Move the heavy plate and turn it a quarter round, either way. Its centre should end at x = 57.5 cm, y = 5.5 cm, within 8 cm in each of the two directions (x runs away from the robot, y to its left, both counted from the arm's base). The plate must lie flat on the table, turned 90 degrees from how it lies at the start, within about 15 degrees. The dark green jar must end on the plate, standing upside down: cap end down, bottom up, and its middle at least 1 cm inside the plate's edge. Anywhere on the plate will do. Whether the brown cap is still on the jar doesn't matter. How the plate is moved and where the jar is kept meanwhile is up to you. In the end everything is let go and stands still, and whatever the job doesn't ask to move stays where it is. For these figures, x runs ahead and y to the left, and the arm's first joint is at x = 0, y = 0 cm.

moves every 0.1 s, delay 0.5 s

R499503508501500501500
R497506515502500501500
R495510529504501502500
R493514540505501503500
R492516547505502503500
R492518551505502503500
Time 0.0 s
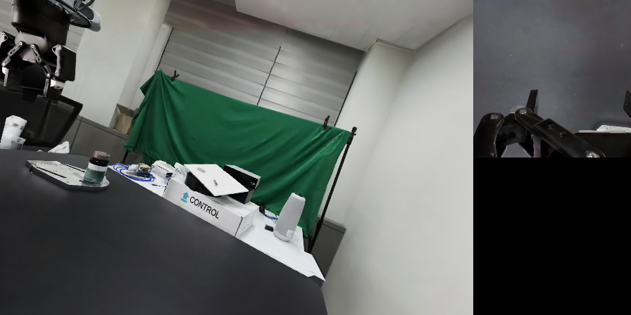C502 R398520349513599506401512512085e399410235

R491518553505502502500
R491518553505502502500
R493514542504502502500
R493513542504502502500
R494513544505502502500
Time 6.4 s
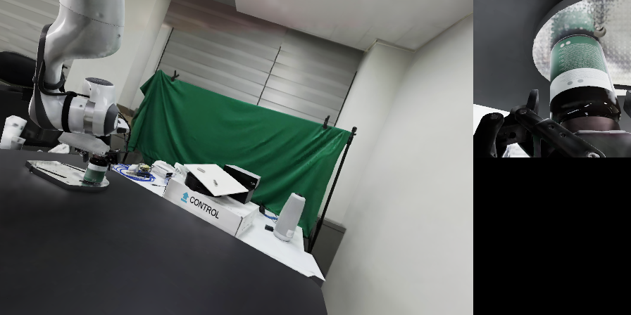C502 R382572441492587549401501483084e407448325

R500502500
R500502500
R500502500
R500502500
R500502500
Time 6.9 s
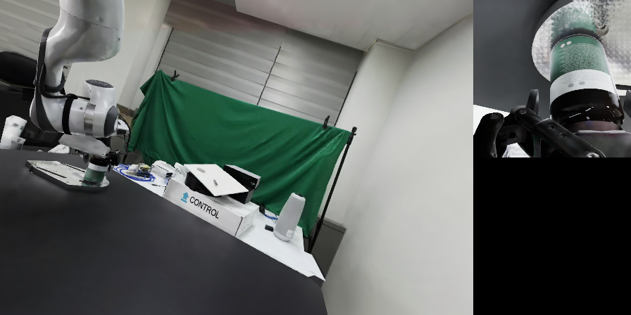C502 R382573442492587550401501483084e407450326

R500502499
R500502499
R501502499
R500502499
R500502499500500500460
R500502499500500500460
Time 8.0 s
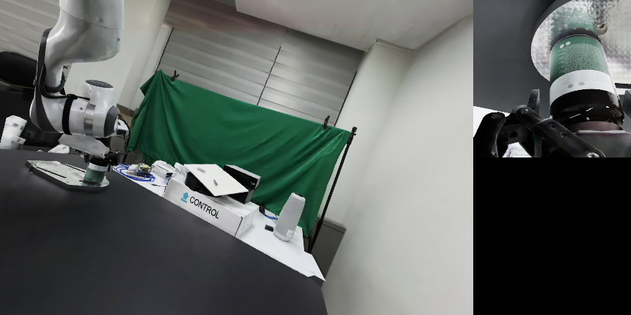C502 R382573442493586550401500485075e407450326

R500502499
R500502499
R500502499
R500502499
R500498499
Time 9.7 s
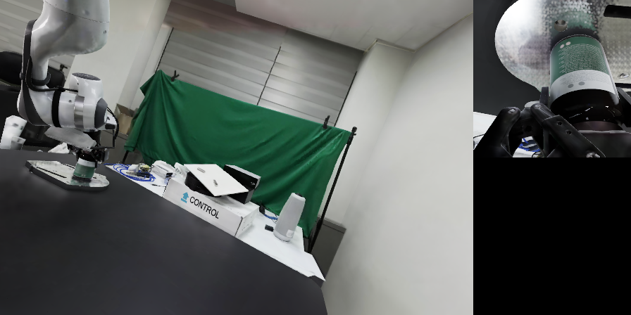C502 R369572442495588547401500489065e399450325

R461485514500506501490
R466485512500505501490
R463485512500505501490
R461485512499506501490
R458485514499506501490
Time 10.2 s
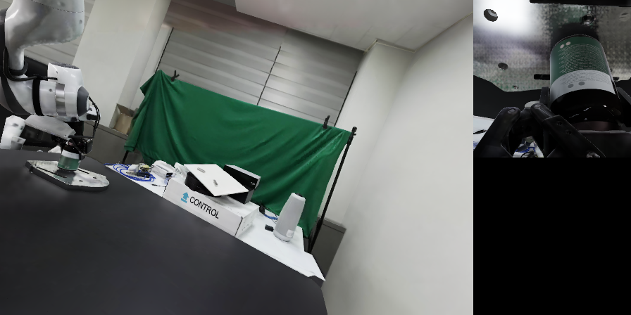C502 R353572443498589546400501494065e388453325

R466485513500505501490
R463486514500505502490
R462488514500505502490
R467488513500505501490
R470488513500503501490
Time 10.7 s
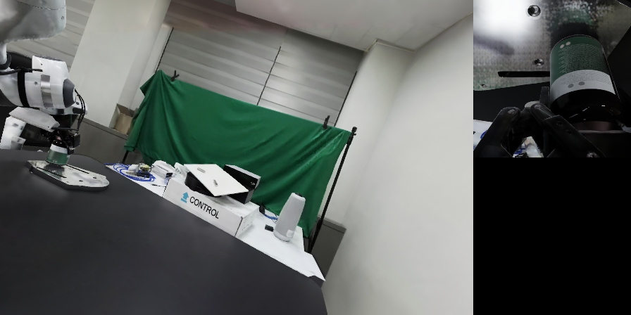C502 R339571445501589545400501500065e380458325

R473490512500503502490
R481494511
R488499510
R494502508
R499503507
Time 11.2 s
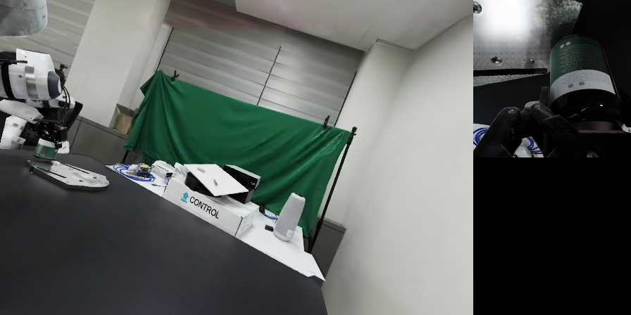C502 R325571447503590544400502505065e374466324

R500500506
R500495506
R500492506
R501492506
R502495505
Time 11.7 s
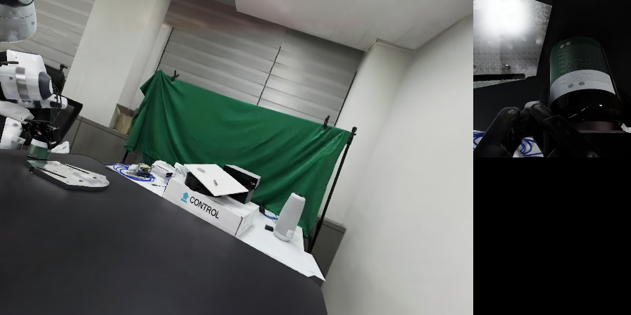C502 R319575448504590544400501506065e371473325

R502495505
R503495504
R504496503
R504496502
R504496502
R504496501
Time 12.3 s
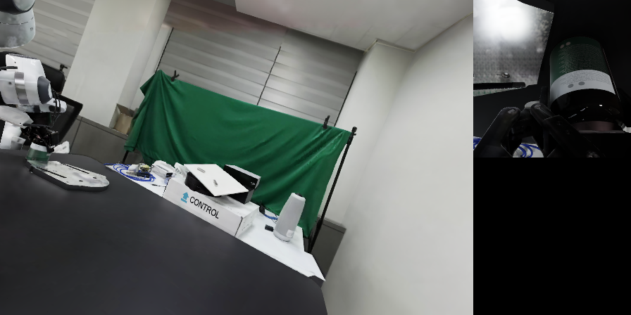C502 R319578448504590544400502506065e371475325

R503496501
R503496501
R503496501
R503496501
R502496500
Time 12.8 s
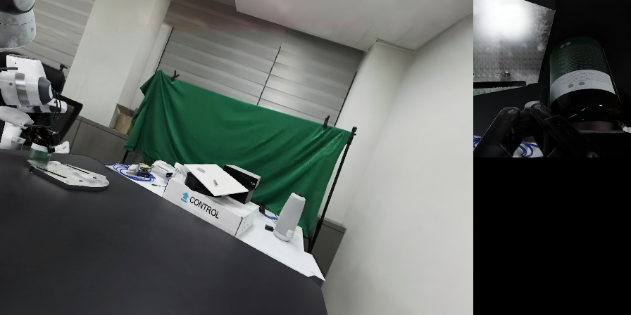C502 R320578448504590544400501506065e371476325

R502496500
R501496499
R501496499
R501496499
R500496498
R500496498
R499496498
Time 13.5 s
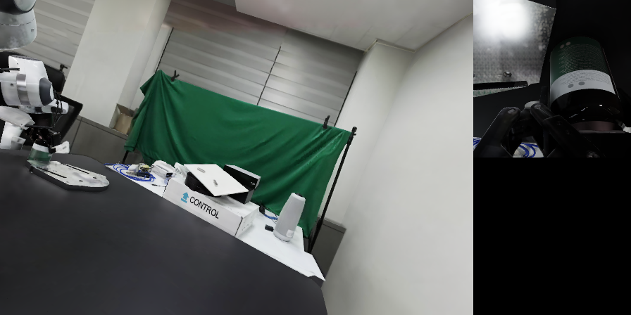C502 R320578449503590544400500508065e371476326

R499496499
R498497500
R498498500
hold
hold
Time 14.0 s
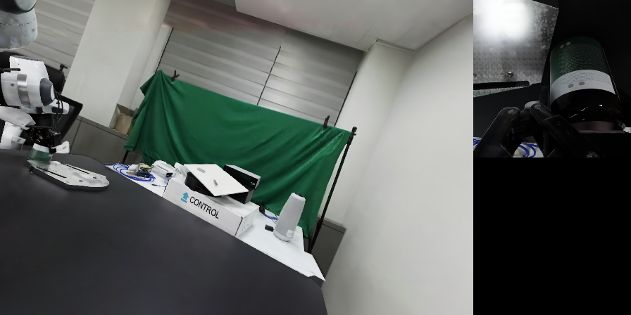C502 R321578449503590544400500507065e371475326

hold
hold
hold
R501501500
R501502500
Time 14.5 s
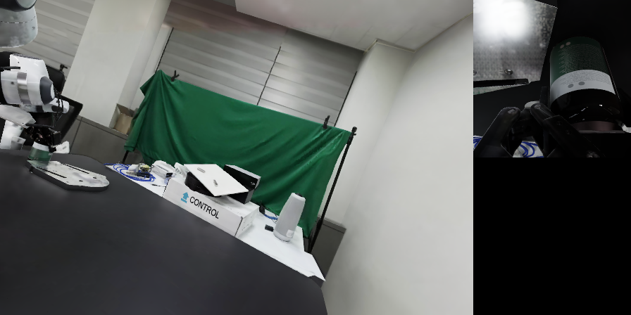C502 R320577448503590544400500507065e371474325

R503504499498500500490
R504505499
R509505497
R512505495498500499490
R515504489498498499490
R518503483499495499490
R524503477499493499490
R529503471498492498490
R535502466498491497490
R539502463498490497490
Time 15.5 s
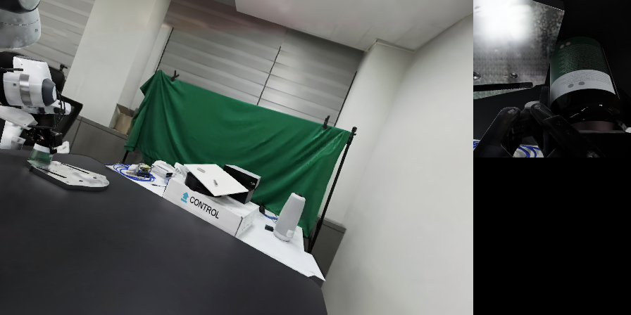C502 R322578448502590543400499506065e372473326

R541502462498491496490
R540502464499493496490
R535501469499494496490
R530501473499496497490
R527501477500498497490
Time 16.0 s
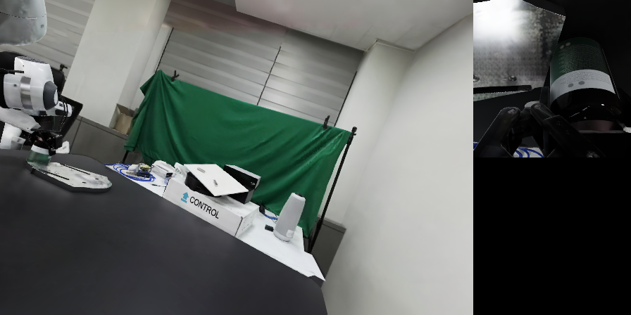C502 R326578442496590543400497497065e375465325

R524500481500499497490
R522500485500499497490
R521500488501500497490
R520500491501500497490
R520500492501500497490
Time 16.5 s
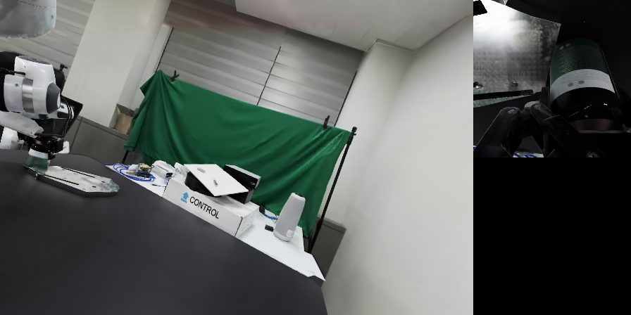C502 R334579432493591542401497489065e380455323

R519499492501501497490
R519499492501501497490
R517499494501501497490
R515499496501501497490
R514499498501502497490
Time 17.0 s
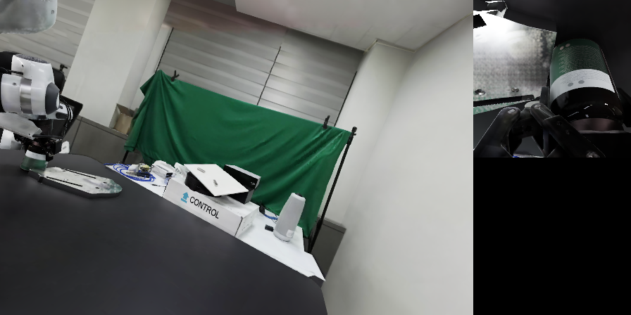C502 R337579428492591542401497488065e381451321

R512499500501502497490
R511499501501502497490
R508499501
R504499502
R501499502
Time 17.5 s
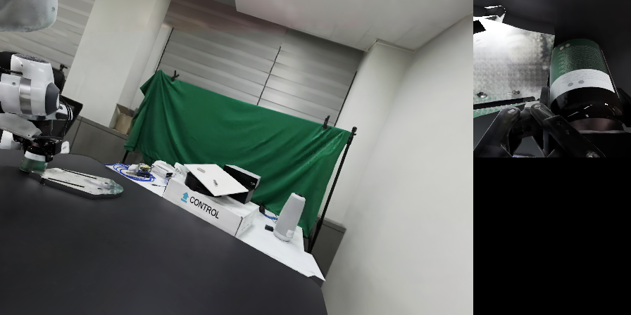C502 R339579425492591542401497487065e381450321

R499499502
R499499501
R499499501
R499499501
R499499501
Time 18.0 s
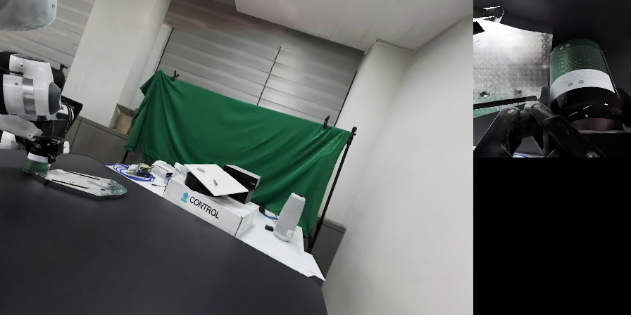C502 R342579425495590542401500489065e381449320

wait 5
R498497501
R498493501
R497484501
R496477502
R499476506500505501490
R501478509500510501490
R505486515501517502490
R506493521501522502490
R506499525502525502490
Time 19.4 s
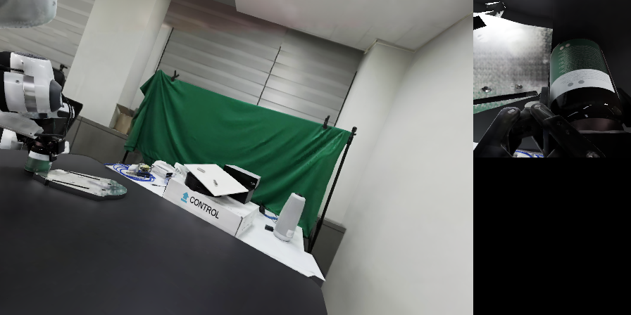C502 R342576426496590543401501489065e381447319

R504503529502526502490
R502507532502526502490
R501511534502526502490
R501513535502526502490
R502513536503527502490
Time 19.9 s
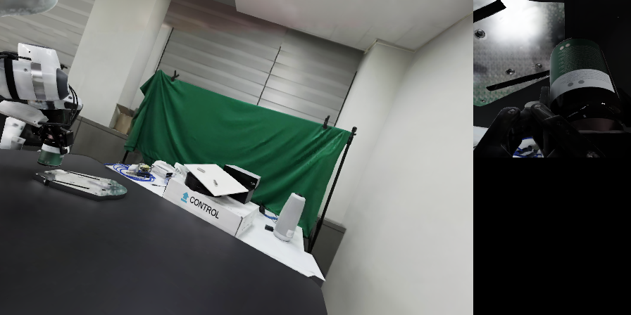C502 R348568430505590543400503507065e380444317

R502514536503526502490
R502514537503526502490
R501514536503525502490
R500515536503525502490
R499517534502520503490
